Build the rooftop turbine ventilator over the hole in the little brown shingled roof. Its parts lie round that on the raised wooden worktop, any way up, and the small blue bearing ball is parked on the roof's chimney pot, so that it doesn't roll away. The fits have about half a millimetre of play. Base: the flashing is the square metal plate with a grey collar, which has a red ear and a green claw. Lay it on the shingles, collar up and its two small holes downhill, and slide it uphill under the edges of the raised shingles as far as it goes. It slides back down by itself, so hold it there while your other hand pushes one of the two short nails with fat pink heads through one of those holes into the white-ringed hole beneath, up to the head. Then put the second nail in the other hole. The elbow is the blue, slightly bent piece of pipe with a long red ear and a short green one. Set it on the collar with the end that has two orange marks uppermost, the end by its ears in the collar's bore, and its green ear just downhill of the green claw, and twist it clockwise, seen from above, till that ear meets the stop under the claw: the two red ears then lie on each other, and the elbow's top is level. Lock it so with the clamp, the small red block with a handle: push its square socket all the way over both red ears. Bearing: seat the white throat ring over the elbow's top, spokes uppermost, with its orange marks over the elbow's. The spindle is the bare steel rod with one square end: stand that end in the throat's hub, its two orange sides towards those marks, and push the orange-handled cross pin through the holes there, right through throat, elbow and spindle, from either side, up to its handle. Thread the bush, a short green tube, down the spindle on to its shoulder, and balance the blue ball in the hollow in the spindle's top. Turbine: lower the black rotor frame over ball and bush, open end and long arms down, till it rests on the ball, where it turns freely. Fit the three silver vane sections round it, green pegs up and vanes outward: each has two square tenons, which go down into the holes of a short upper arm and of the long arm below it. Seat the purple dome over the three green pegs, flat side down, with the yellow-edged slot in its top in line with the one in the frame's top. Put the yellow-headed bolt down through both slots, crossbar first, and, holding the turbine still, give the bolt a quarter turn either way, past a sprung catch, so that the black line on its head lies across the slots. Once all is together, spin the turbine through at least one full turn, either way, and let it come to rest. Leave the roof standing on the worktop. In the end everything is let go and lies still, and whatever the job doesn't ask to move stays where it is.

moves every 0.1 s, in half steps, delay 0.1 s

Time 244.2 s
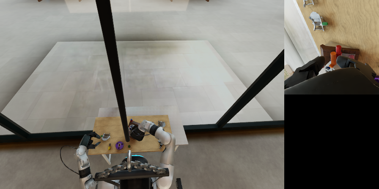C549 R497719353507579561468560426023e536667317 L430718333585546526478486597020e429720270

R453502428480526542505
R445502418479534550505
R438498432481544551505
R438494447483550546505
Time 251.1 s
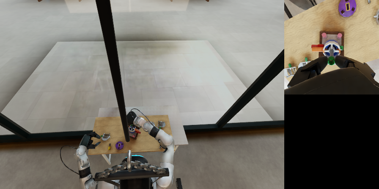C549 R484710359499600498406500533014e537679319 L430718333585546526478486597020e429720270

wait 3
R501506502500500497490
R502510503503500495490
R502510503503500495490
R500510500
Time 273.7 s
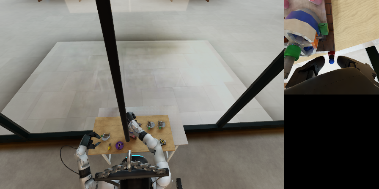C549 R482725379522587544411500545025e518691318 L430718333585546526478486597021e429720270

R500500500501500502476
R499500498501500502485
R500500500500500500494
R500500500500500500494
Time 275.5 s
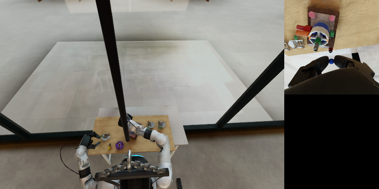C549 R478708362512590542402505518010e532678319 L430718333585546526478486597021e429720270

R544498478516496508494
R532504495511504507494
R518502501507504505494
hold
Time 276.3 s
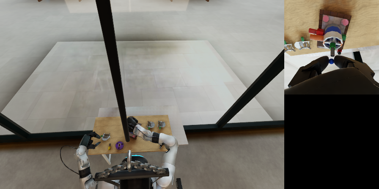C549 R485710360510587547402501518010e542680318 L430718333585546526478486597021e429720270

R496488501
R496490501
R497494500
hold
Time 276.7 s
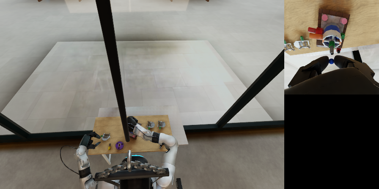C549 R485709360509587548402500518010e542680318 L430718333585546526478486597021e429720270

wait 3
R500506500
R500512500
R500512500
R500516500503500500494
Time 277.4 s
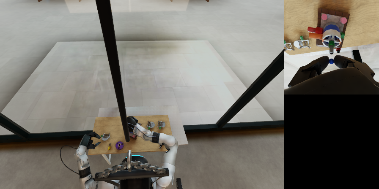C549 R485709360509587548402500518010e542680318 L430718333585546526478486597021e429720270

R500518500
R500516500
R499510498
R502506499
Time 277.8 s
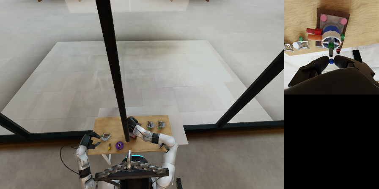C549 R485711360509586550402499519010e542682318 L430718333585546526478486597021e429720270

R502510499
R502512499
R502514499
R502514499
R502512499
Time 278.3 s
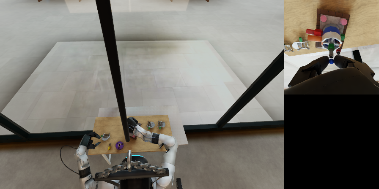C549 R485712360508586550402499518010e542682318 L430718333585546526478486597021e429720270

R500510500
R499508498
R499506498
R502506499
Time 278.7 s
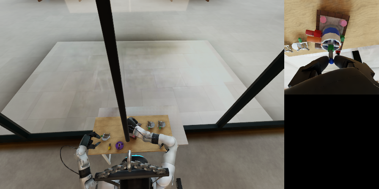C549 R485712360508586550402499518010e541683318 L430718333585546526478486597021e429720270

R502506499
R502506499
R502504499
hold
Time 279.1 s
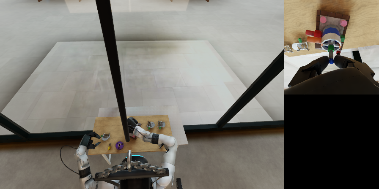C549 R485713360508586550402499518010e541683318 L430718333585546526478486597021e429720269

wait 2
R500502500500500500522 L480490472502492509500
R500502500500500500522 L464482445504486518500
R500502500499500498515 L451476409505482539500
R500496500500500500511 L449474390504482553500
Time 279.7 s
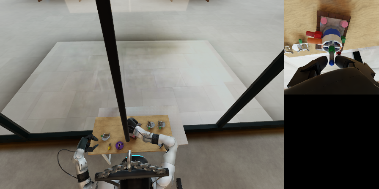C549 R485714360509587549402499519016e542683318 L427718327580552530474485595021e429719263

R498496501500500500508 L465482388498490565500
R498496501501500502506 L479484397495496571500
R498484497501500502506 L501500408489510570500
R494472489501500502505 L513512410484518566500
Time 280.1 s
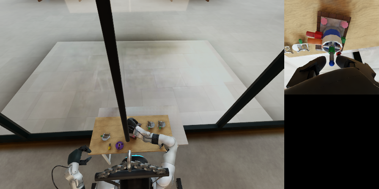C549 R485714360509587549402500518021e542683318 L421716307555577531476479595021e432716246

R495460481501500502505 L525526419483524552500
R497458477500502503505 L530532425483526539500
R514464489487512503506 L529534444486522524500
R528474503477520503506 L525532457488516514500
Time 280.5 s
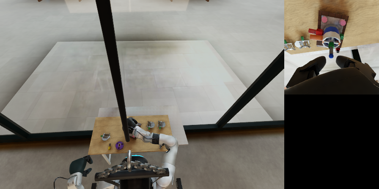C549 R485707357509587549402500519021e543679317 L426721292533593516496485599021e441714234

R549486510460528504508 L514520476492508506500
R561496510448532505507 L507512487494504502500
R569502504441530509508 L501504494
R569504497437526511507 L501504494
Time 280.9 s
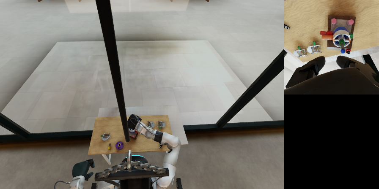C549 R495706358514596522407506536024e546677316 L428723290530594512501487599021e444713231

R571510487437518517508 L499504493
R575516482434516519508 L499504493
R579524473436510525508 L499504496
R583528470437508530507
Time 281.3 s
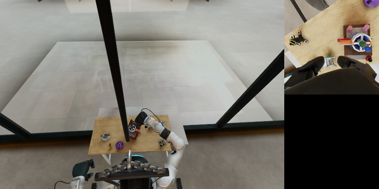C549 R508708356506598484411513543028e552677313 L428724289530595511501488599021e444713231

R590542462442506536508
R596552457444506539508
R594562451453506540507
R587566449461508541506
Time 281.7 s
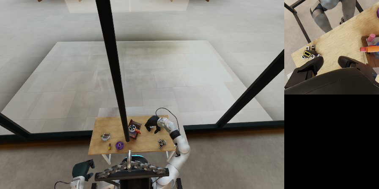C549 R525719348486586451411511544031e559683308 L428724289531595511500488599021e444713231

R573562450472512535506
R561554454479512532505
R543542464487512523505
R530534471491510517505
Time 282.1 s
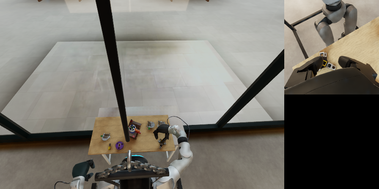C549 R535729340470574440412503548032e562690304 L428724289531595511500488599021e444713231

R519526479492506506505
R518524481489504499505
R516526482488502494505
R515526483488502494505
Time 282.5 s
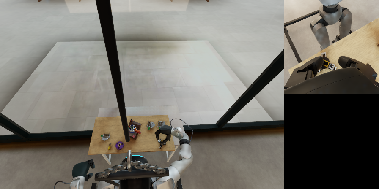C549 R536729340462572443414494550032e563692303 L428724289531595511500488599021e444713231

R516526482487504493505
R516526482487504493505
R516524482487502493505
R516526482487502493500
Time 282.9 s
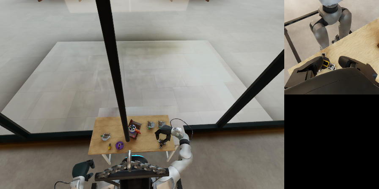C549 R536729340461572443414493550032e563693303 L428724289531595511500488599021e444713231

R516526482487504493500
R516526482488504492500
R515526480488502492500
R515526480487502490500
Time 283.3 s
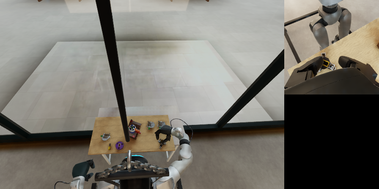C549 R536729340461572443414493550032e563693303 L428724289531595511500488599021e444713231

R516526482487502490500
R516526482485502491500
R514536479487502493500
R513544474487502493500
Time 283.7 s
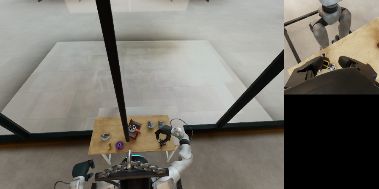C549 R536729340461572443414493550032e563693303 L428724289531595511500488599021e444713231

R512550473487502490500
R510554471484502490500
R509558473483502488500
R508562471481504489500
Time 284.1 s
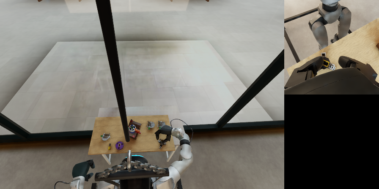C549 R536729339461574446413490549032e563692303 L428724289531595511500488599021e444713231

R508566468478504489500
R507572467477506487500
R507570467474506487500
R500500500500500500500
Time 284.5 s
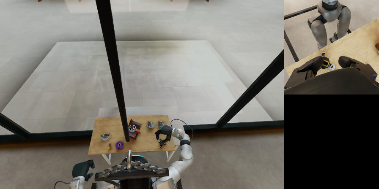C549 R536729340460575448413487548032e564692302 L428724289531595511500488599021e444713231

hold
R501500492
R503498490
R503502490
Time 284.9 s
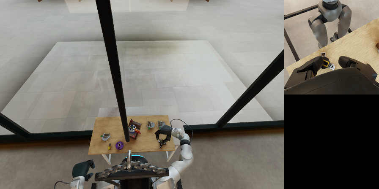C549 R536729339462576447413489548032e564692302 L428724289531595511500488599021e444713231

R501502494
R502502496
R502502496
R503484498
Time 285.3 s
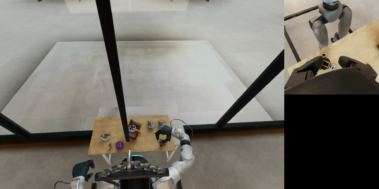C549 R536729339461575447413490548032e565691301 L428724289531595511500488599021e444713231

R503466498
R475466497495498497506
R442474498493492495506
R456488499489514493512
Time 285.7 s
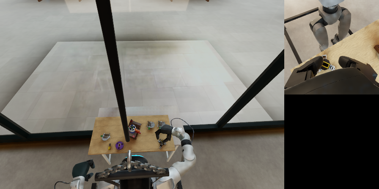C549 R534725339462575445413491548033e566689300 L428724289531595511500488599021e444713231

R490496503487540493512
R525502506489554496516
R537506504488554502514
R536514500491544505511
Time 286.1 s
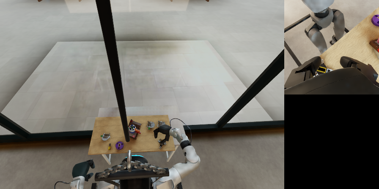C549 R535724339452572450427499569042e569685296 L428724289531595511500488599021e444713231

R533518500492536503508
R516512500495520504507
R510504503498510501506
R502500503501502502505
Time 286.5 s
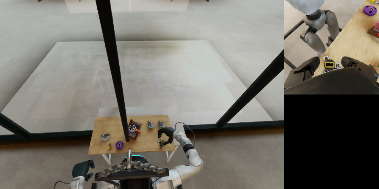C549 R538726338444569455438501578045e571684293 L428724289531595511500488599021e444713231

R504500502501502502505
R503500500501502502505
R501510502500502500505
R502518503500502500505
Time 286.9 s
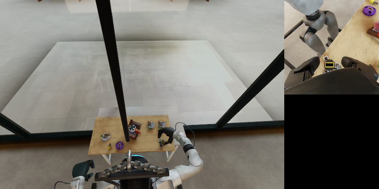C549 R538727338443569455439500579045e571684293 L428724289531595511500488599021e444713231

R502524503502500499505
R506522501502500499505
R504520499502500499505
R502520499502500499505
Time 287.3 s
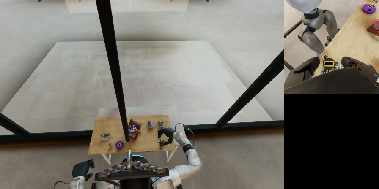C549 R538730339442568456440499580046e571686293 L428724289531595511500488599021e444713231

R500520500500498497505
R502520499500498497505
R503514500500498497505
R504508499
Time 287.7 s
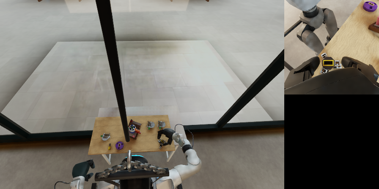C549 R538733339442569456439499580046e570687294 L428724289531595511500488599021e444713231

R502504499
hold
hold
R502504499499500498460
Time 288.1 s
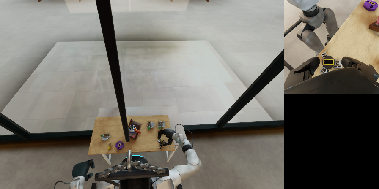C549 R538733339442569456439499579046e570687294 L428724289531595511500488599021e444713231

R500502500500500500460
R500502500500500500463
R500502500500500500467
R500502500500500500467
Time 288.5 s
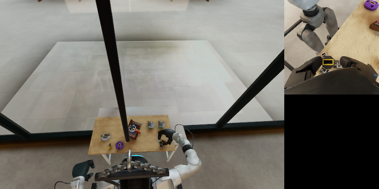C549 R538733339442569456439500579037e570687294 L428724289531595511500488599021e444713231

R500502500500500500467
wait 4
R500488500
R500478500
R487452523513492494490
R474430548528482490490
R460424572542474482490
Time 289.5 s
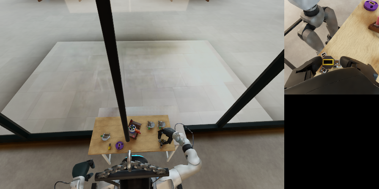C549 R536727342446574459436496577037e569686296 L428724289531595511500488599021e444713231

R457434580544472475490
R461442579541480475490
R462446571538484477490
R471452556529490485490
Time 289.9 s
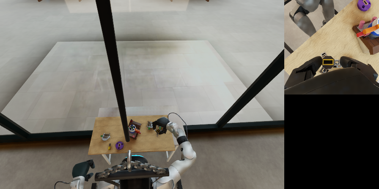C549 R528718356462588472424488564037e564684304 L428724289531595511500488599021e444713231

R478458546523496490490
R488472527512498496490
R494480512506498498490
R498484504
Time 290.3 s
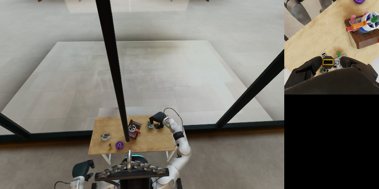C549 R526715361467592478422487562037e560683308 L428724289531595511500488599021e444713231

R497484502
R497484502
R495484504
R496488501
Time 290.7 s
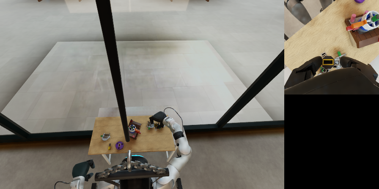C549 R526714362468592479422487561037e560683308 L428724289531595511500488599021e444713231

R497492500
R500496500
hold
hold
hold
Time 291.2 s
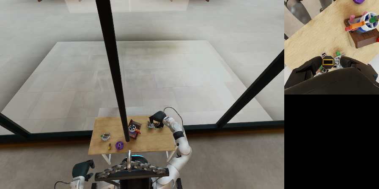C549 R526713362468592479422486561037e559682308 L428724289531595511500488599021e444713231

hold
R477478510503502498490
R455458523505502496490
R420440531502508499490
R401438533496512501490
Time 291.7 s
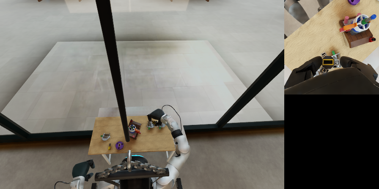C549 R518706365469593482421485560037e555680311 L428724289531595511500488599021e444713231

R387440521482520512490
R382444509471524521490
R388464487456522525490
R395478474447520527490
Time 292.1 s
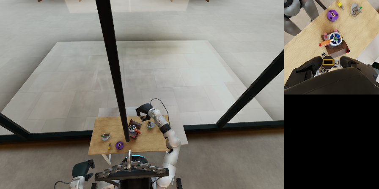C549 R496695366458587473429488569037e542676317 L428724289531595511500488599021e444713231

R422496470450514524490
R446504474458512518490
R469510484475506510490
R480514488484504505490
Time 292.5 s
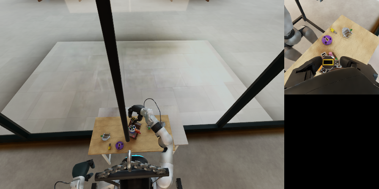C549 R484695361446571455435498576037e534676319 L428724289531595511500488599021e444713231

R492510496493502501490
R496510498
R498508497
R499506498
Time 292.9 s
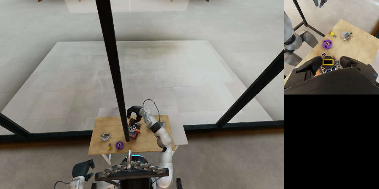C549 R483695361445569454435499576037e533676319 L428724289531595511500488599021e444713231

R499506498
R500506500
R500506500
R500506500
R500504500
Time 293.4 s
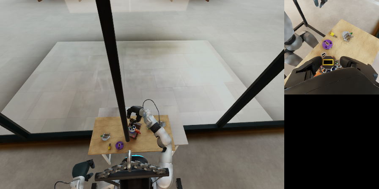C549 R483695360445569453435500576037e533677319 L428724289531595511500488599021e444713231

hold
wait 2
R500508500
R500512500
R500516500
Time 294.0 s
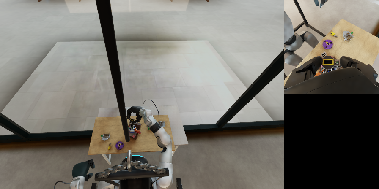C549 R483697360445569453436501576037e533677319 L428724289531595511500488599021e444713231

R498514501
R498514501
R498514501
R498514501503498500490
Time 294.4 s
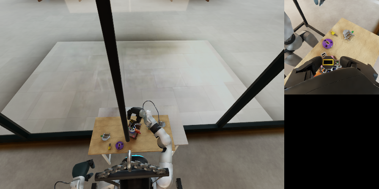C549 R483700360445569453436501577037e534679319 L428724289531595511500488599021e444713231

R497514500
R498514501
R498514501
R497514500
